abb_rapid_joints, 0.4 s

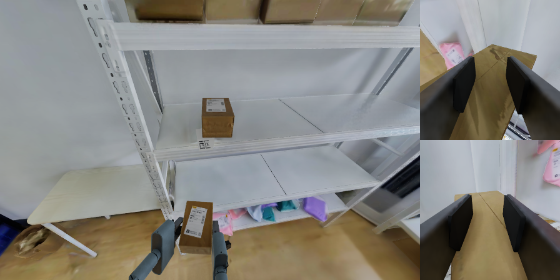R joints 107 -94 -141 -77 105 -46 -3, 456 -33 149, 94 7 -34, -34 2 -94, 37. L joints -81 -83 141 -115 50 43 -141, 467 129 153, 79 -32 -52, 54 -4 84, 37. Base. Camera 168 -1 883, 80 -1 -61, 0 -100 1
T_ROB_R: MoveAbsJ [106.6,-94.2,-140.6,-77.1,104.9,-46.2,-2.8], vmax, fine, tool0;
T_ROB_R: g_MoveTo 36.7;
T_ROB_L: MoveAbsJ [-80.8,-83.4,140.6,-115.2,50.1,42.7,-140.5], vmax, fine, tool0;
T_ROB_L: g_MoveTo 37.5;
Set_base [0.0,0.0,0.0];

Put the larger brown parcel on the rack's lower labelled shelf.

T_ROB_R: MoveAbsJ [108.0,-94.4,-139.1,-76.4,106.4,-44.7,-4.1], vmax, fine, tool0;
T_ROB_R: g_MoveTo 36.0;
T_ROB_L: MoveAbsJ [-83.4,-84.8,140.4,-113.2,49.1,43.5,-139.9], vmax, fine, tool0;
T_ROB_L: g_MoveTo 35.8;
